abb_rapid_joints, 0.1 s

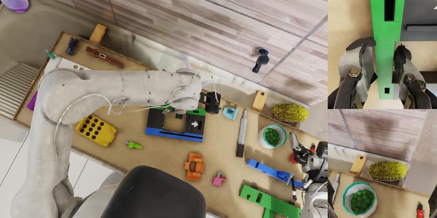R joints -82 -42 120 -130 -25 1 63, 457 -345 221, 92 27 -29, 28 -96 -1, 120. L joints 140 81 -142 -87 -29 -15 -62, 411 38 43, 0 0 -100, -96 -27 0, 22. Camera 189 1 1060, 19 8 -98, 40 -91 0
T_ROB_R: MoveAbsJ [-81.7,-42.2,120.3,-129.8,-24.9,0.8,62.9], vmax, fine, tool0;
T_ROB_R: g_MoveTo 120.2;
T_ROB_L: MoveAbsJ [140.4,81.1,-142.3,-86.7,-29.3,-15.1,-61.8], vmax, fine, tool0;
T_ROB_L: g_MoveTo 21.9;

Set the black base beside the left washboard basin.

T_ROB_L: MoveAbsJ [139.6,80.8,-142.6,-86.7,-30.0,-15.5,-62.7], vmax, fine, tool0;
T_ROB_L: g_MoveTo 0.0;
